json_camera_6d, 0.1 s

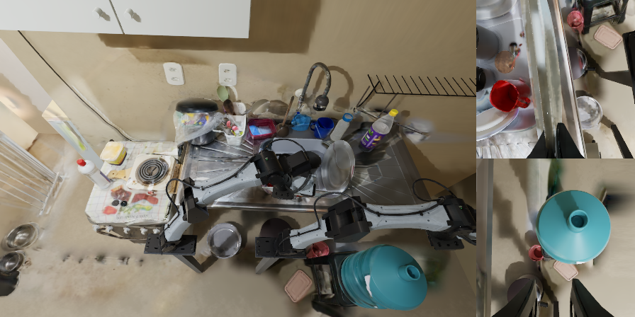R 641 256 711, 48 49 73, -3 84 -54, 25. L 184 113 794, 41 37 83, -18 93 -33, 4. Camera 1098, 2 -54 -84
{"right": {"position": [0.641, 0.256, 0.711], "rotation": [0.879, -0.231, -0.417, -0.034, 0.843, -0.537], "gripper": 0.025}, "left": {"position": [0.184, 0.113, 0.794], "rotation": [0.893, 0.019, -0.450, -0.183, 0.927, -0.326], "gripper": 0.004}}

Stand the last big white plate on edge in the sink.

{"right": {"position": [0.642, 0.256, 0.711], "rotation": [0.879, -0.231, -0.418, -0.034, 0.843, -0.537], "gripper": 0.025}, "left": {"position": [0.182, 0.102, 0.796], "rotation": [0.900, 0.024, -0.435, -0.156, 0.949, -0.272], "gripper": 0.000}}
